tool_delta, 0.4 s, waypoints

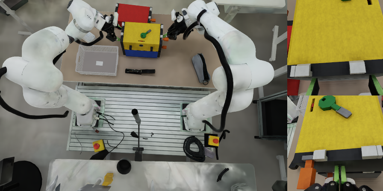R 137 988 620, -77 63 -11, 7 25 96, 0. L -155 993 637, 66 75 -5, -7 0 -100, 78. Camera 1164, 0 98 22, 100 0 0

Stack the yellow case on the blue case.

R502501507501502499499 L504500508501502500499
